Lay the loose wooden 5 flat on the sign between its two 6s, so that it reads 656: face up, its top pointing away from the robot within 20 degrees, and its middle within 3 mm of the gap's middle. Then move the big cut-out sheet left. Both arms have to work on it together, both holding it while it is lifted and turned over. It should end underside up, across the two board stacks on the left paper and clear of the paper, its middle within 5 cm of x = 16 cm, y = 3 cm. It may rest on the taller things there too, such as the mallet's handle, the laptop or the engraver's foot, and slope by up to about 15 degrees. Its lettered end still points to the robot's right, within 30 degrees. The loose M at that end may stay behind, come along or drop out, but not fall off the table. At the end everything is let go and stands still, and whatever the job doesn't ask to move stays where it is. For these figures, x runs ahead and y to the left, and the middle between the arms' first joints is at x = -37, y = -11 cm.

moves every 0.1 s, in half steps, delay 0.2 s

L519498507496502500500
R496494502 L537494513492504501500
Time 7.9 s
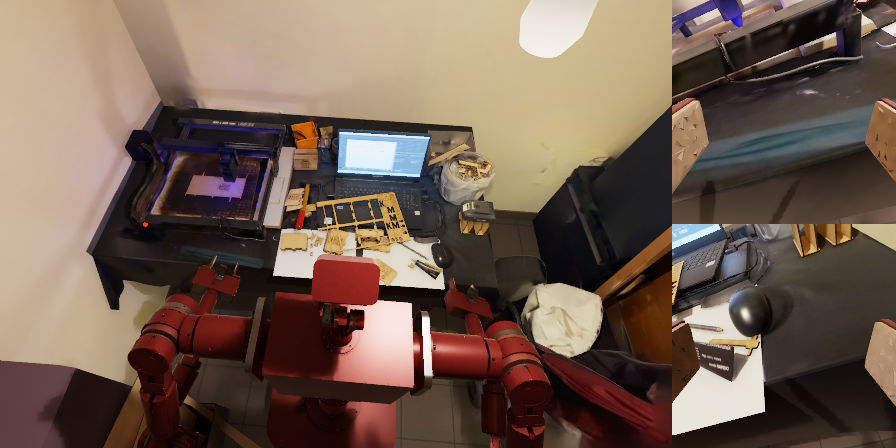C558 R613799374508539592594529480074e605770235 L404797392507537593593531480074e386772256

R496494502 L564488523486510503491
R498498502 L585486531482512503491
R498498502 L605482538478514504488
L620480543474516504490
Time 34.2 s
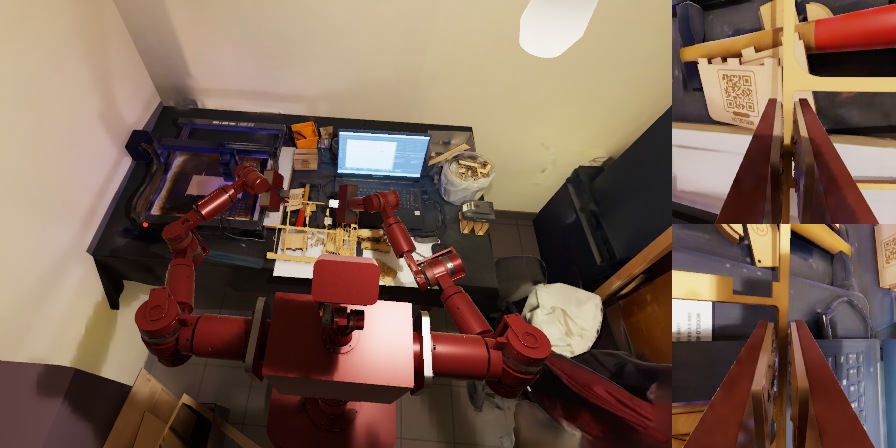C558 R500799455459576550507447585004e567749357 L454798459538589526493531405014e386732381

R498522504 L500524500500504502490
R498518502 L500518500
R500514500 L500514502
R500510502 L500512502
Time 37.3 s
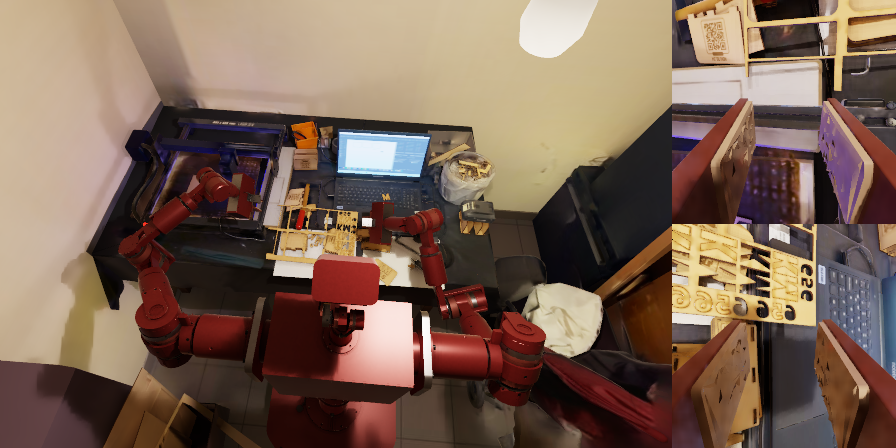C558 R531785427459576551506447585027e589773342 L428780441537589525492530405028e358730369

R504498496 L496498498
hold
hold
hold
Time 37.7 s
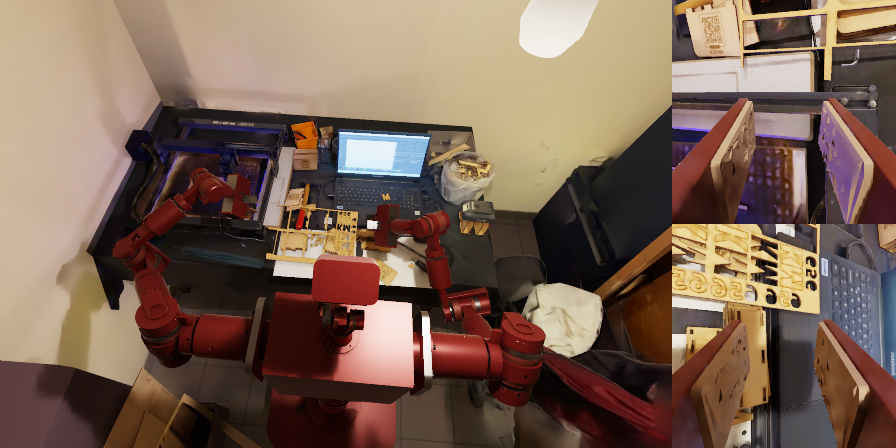C558 R533783424458576550506447585028e591774341 L427779440537589525492530405028e356729367

hold
hold
hold
hold
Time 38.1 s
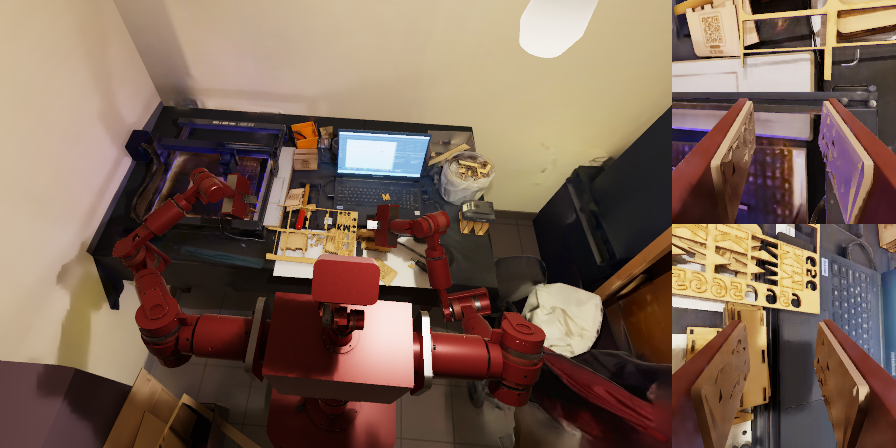C558 R533783424458576550506447585028e591774341 L427779440537589525492530405028e356729367

hold
hold
hold
hold
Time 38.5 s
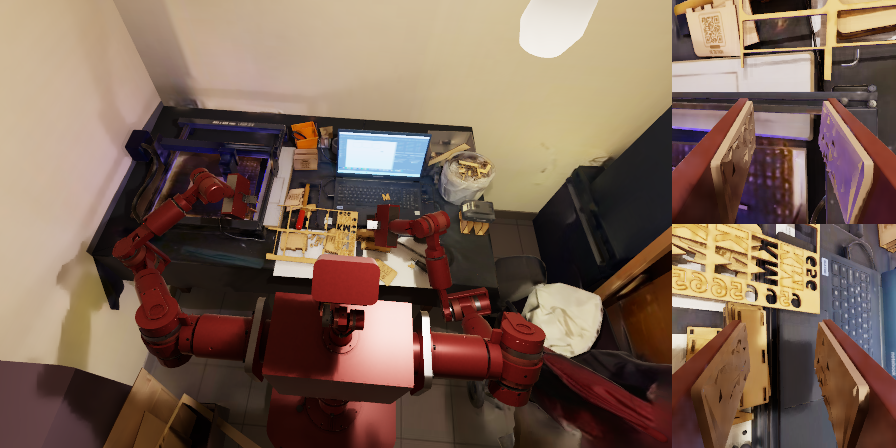C558 R533783424458576550506447585028e591774341 L427779440537589525492530405028e356729367

hold
hold
hold
hold
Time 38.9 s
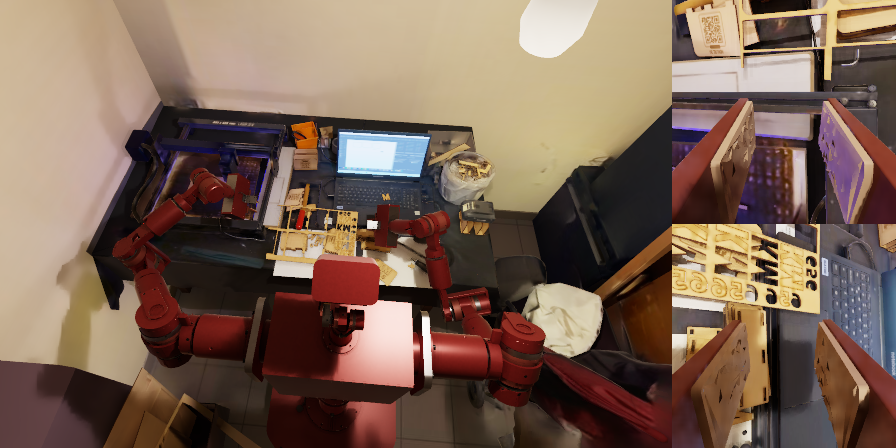C558 R533783424458576550506447585028e591774341 L427779440537589525492530405028e356729367

done
